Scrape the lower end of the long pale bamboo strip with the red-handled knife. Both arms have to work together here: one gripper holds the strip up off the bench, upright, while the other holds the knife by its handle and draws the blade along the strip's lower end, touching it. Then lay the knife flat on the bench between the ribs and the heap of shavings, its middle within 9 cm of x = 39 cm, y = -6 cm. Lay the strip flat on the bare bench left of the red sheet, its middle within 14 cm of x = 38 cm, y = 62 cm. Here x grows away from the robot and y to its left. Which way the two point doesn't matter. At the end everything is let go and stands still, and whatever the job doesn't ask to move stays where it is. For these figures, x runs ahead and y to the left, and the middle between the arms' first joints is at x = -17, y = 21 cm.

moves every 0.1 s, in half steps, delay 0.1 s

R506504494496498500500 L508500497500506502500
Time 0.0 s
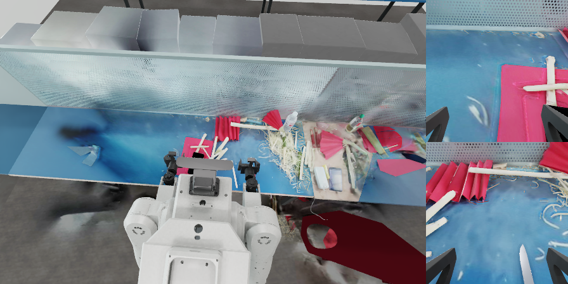C562 R560803379503538592600501496090e547790221 L442800390508535593600498493089e433791231

R507510485490496501500 L520502494498512502500
R519528466478492498486 L533504489497528508500
R528538452468488499486 L547506484495540512500
R536552443464488497483 L555506480493548519493
R538554443464486497493 L551506480493546519493
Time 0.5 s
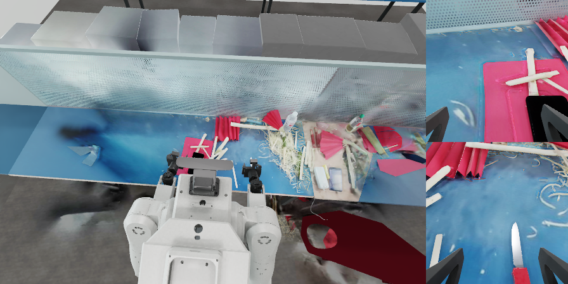C562 R567810371499556583600499502072e554789219 L450801388527539588595505469086e421790233

R517536463478490500495 L539504485497532512500
R514530473484494499500 L539500487497534512500
R516534473482494499500 L549504484495540512500
R504528478486494501500e538490495 L543502487495534510500
R509520485492498499500e534490495 L531502492497534514494
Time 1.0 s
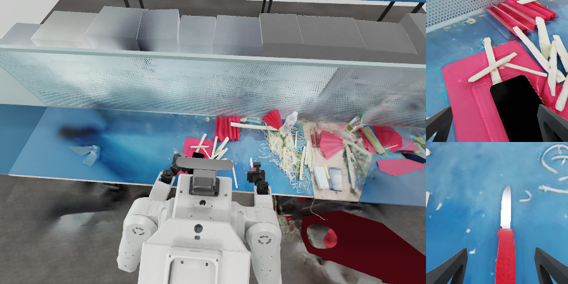C562 R570817364494569573600499509067e564786216 L462802383549547574579513439082e401787242

R503516490494498500500 L545506484495542516494
R497512492494498502500 L566506477493554517493
R498510494 L551504486498552520500
R496504496 L547502490498550520495
R494504496 L549502488497548518500
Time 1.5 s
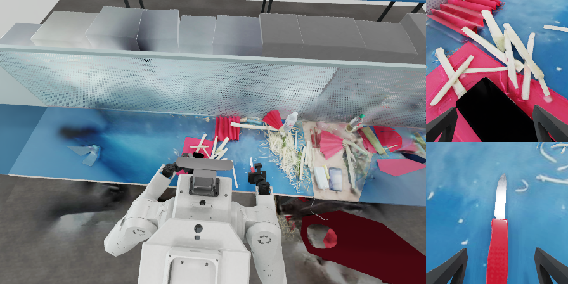C562 R572819363495570571600499509067e569785216 L475803378567558547545519413072e384783259

R494504496 L532502494499530512500
R494504496e518494497 L528502500501526512500
R496504498e520494498 L526506494499522508500
L539508485495530510500
L522500500501522508500
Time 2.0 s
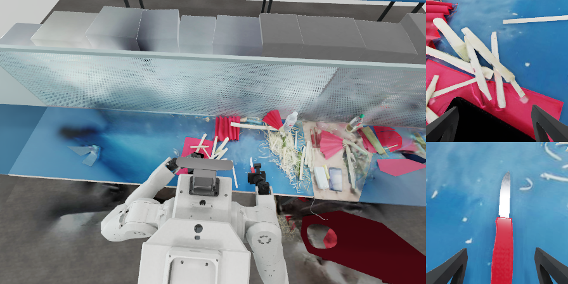C562 R571819363493571571600500510067e570785216 L484804375570565528520520404070e377781276

L534502495501528510494
L530502496501524508494
Re520494498 L537508487497528510500
Re522492498 L528500498501522508500
L536502495501528512500
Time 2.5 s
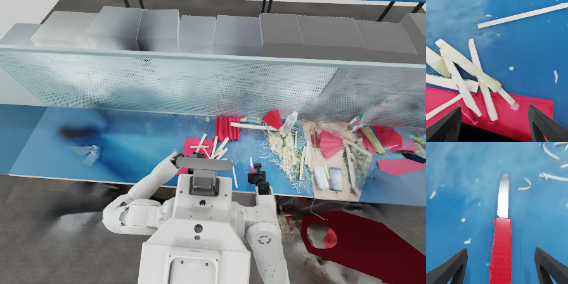C562 R571819363493571571600500510067e571784216 L491806372569572511496519402064e377779290

L532502496501524510500
L541508491499530510500
L532502498501524508500
Re522492498 L544502493503528510500
Re526490498 L538500493503522508500
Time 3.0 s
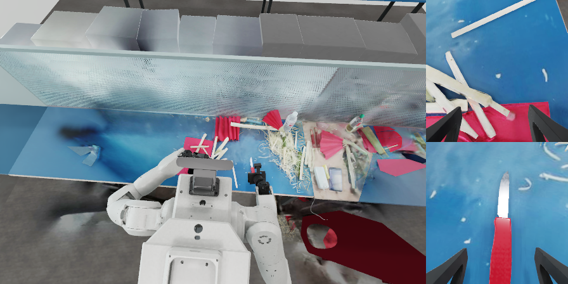C562 R571819363494570571600500509067e574784216 L498807370562579498473519406064e381778303

L547508486499530510500
L536502495500524506500
L549506490503532512494
L559506485503540514494
Re526490500 L549508486501532512500
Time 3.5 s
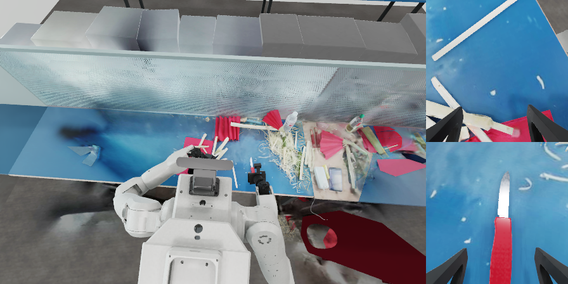C562 R571819363494571571600499510067e577783216 L506812365549585482447513416058e389778316

Re530490500 L562496495503532510500
L563504487503542516500
L561518481503544518500
L569500487503538510500e570478579
Re526490500 L547498490500526506500e545472565
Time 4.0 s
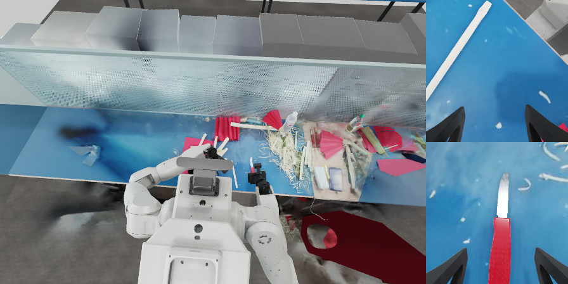C562 R571819363494571571600499510067e580781216 L521813361532590471422508437058e403777331

Re530488502 L526500500500518506500
L511500507502508504500
L506500500
L503504492
L503504492
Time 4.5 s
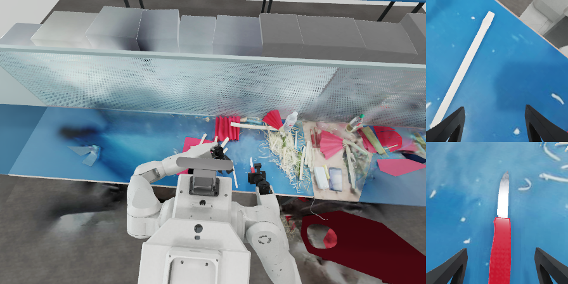C562 R571819363494571571600499510067e583780216 L523813362527592471418506443058e408774338

L503504492
L503504492
L502504494
L502502496
hold
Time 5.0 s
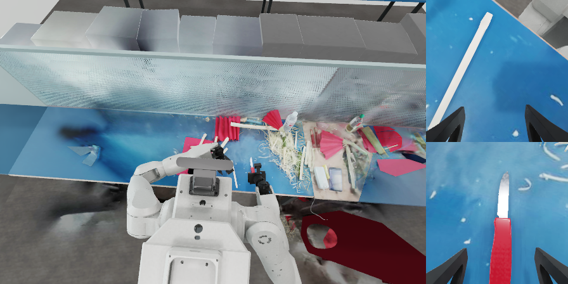C562 R571819363494571571600500509067e583780216 L523813361527591470418506443058e408774338

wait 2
R501508492500502500495
R503516484500504500495
R502526500500504500491 Le493482519
R500530524498502498491e512512527 Le490478523
R498524526500500500491e518510531 L498496506
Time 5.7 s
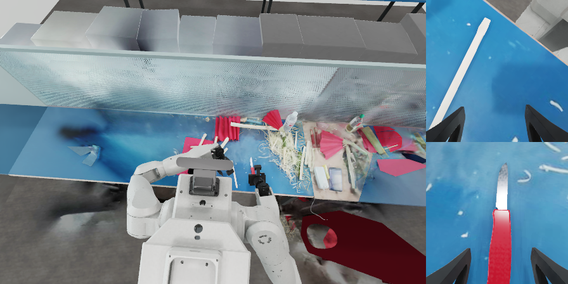C562 R571825362495572570600499507054e583780215 L524815358526591467416504446058e408773339

R502510522502500500491 L497490518
R511504509502500498491 L498500504
R500510502500500500494 L500504494e492478521
R498508500500500500491 L500504494e491480519
R500502502500500500491e512496503 L496498502
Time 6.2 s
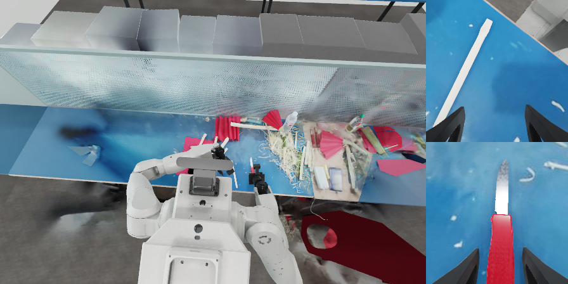C562 R571827364495571570600500507039e584781218 L524815358526591468417504445058e407771341

R502500502500500500491e512496503 L501494510
R502498504500500500491
R502498504502500500491 L502504494
R500500502502500500491 L502502496
R502500502500500500495
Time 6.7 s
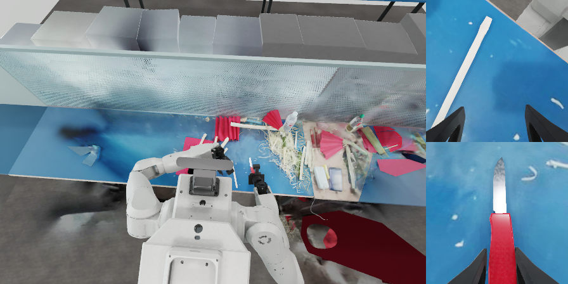C562 R571827364495571571600500508027e586780218 L524814360527591469417505444058e407770343

R500500500500500500495
R500488500500500500495
R500478500500500500505
R500450504502498500500
R497424508504494504500e537486505 Le495486512
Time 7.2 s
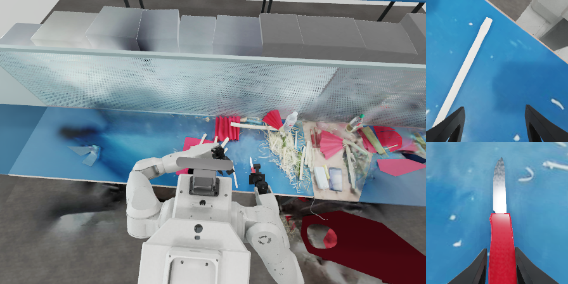C562 R571824364495571570600500508027e589779219 L524813360527591469417506444058e407769344

R492422529515480515500e577468516 L510498493500508502495e508482523
R494432547526466522500 L516494495502516504495
R500448554530460524500 L545498484504534504495
R504456554530462524500 L574504466504550504500
R498456556530462526500 L585518455504554504500e606478552
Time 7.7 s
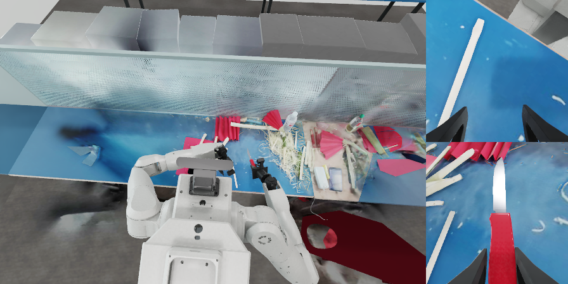C562 R568807374462551577592515535027e603774225 L528816358516593466408502462051e414766349

R499454558528462526500 L581524462504550502500e602472548
R502458554526468522500 L553520480504534504500
R500462548523472518500 L534510497504518502500
R500474532515482513500 L514506499502508500500
R500482522509488509500 L502506498e506476520
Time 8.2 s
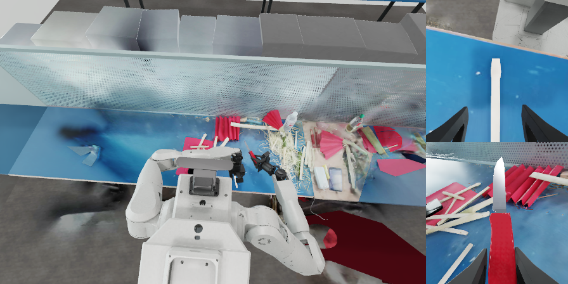C562 R567800384434527570575522562027e611773237 L541819351506594465401501488051e430762356

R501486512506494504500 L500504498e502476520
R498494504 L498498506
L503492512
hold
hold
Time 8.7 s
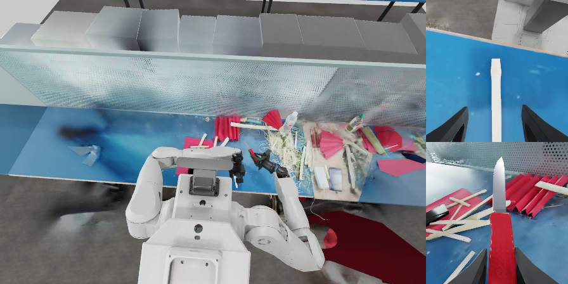C562 R567798386432524569573522564027e612774240 L541820351505594465401501489051e431760358

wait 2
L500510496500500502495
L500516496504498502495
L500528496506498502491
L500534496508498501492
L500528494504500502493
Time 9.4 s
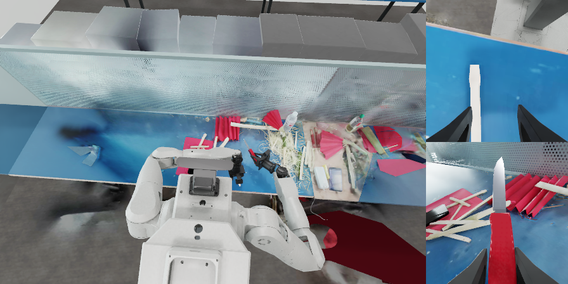C562 R567798386432524569573522564027e612774240 L540824352504595469401501487039e430760357

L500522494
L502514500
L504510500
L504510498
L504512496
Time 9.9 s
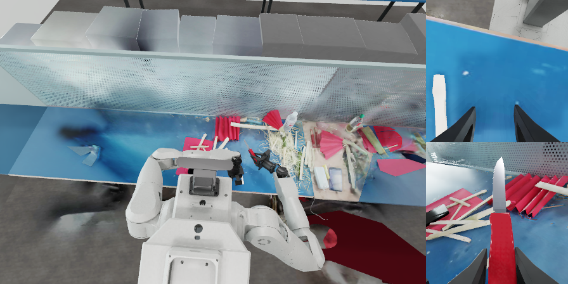C562 R567798386432524569573522564027e612774240 L539828352504595469401500487037e430762357

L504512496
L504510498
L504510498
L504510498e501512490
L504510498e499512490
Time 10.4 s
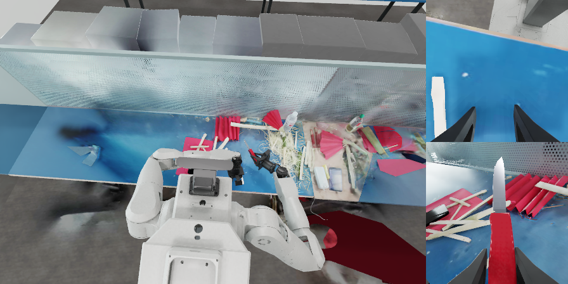C562 R567798386432524569573522564027e612774240 L539828352503595469401499487036e431762356

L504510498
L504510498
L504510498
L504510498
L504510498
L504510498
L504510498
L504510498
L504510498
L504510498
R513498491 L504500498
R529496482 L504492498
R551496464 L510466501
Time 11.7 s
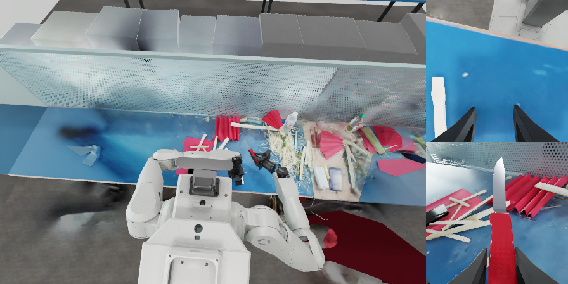C562 R570797385432524570574521564027e613772238 L539828352503595469401499487036e432762356

R564500449 L517442507
R553504454 L542450523496502498513
R533508465 L572464545494502494513
R509506481 L565486537494502496508
R502500494 L546494519e549478516
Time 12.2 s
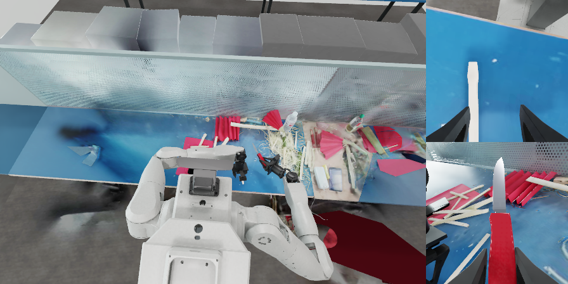C562 R581797377432525569574521564027e616767232 L549821358505594466401501487048e438760358

L520496504e523480514
L504498506
L501490510
L500492506
L500494504
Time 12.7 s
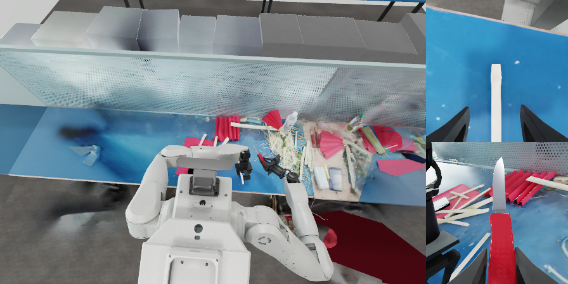C562 R581797377432525570574521564027e616767231 L552822356505593465401500488048e443758359

L500494504
L500496504
hold
hold
hold
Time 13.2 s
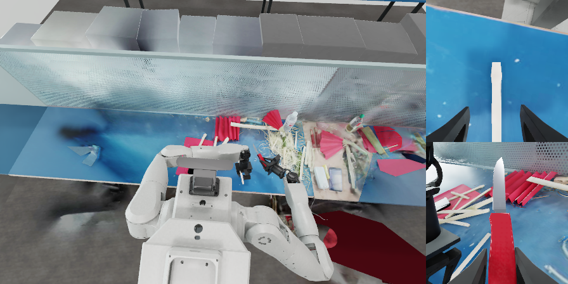C562 R580797377432524569574522564027e616767231 L552821357504593465401500488048e443758360

hold
L498508500502500500495
L498518502506500502495
L496528500506500502491
L498534496506500502493
L500526496504500500495
L500520494
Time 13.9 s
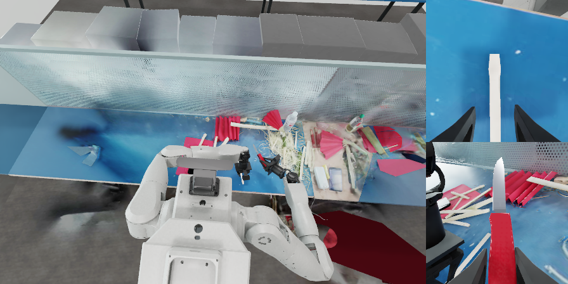C562 R580797377432524569574522564027e616767231 L551826359504595470401501489037e443758359

L500516494
L500516496
L500516496
L502516494
L502512494e503514490
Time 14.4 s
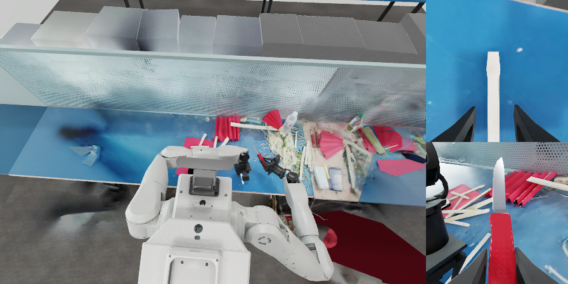C562 R580797377432524569574522564027e616767231 L551828359504595470401501488037e443759359

L500508494e503512490
L499508492
L500506494
L502506494
L502506494
L500506494
L500506494
L500506496
L500504496
L500504496
L500504496
L500504496
L500504496
L500504496
L500504496
L500504496
L500504496498500500495
L500504496498500500495
